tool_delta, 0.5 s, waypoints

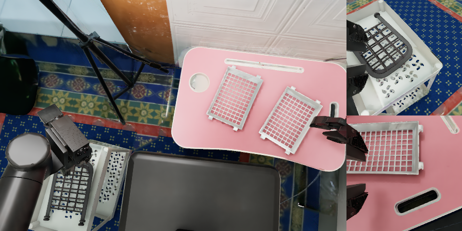R 413 791 88, -22 97 14, 81 26 -53, 39. L -377 735 -27, -37 87 -31, 65 49 58, 21. Camera 867, -8 98 18, 100 8 0

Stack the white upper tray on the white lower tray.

R498501518500501501499 L500500500500500500501
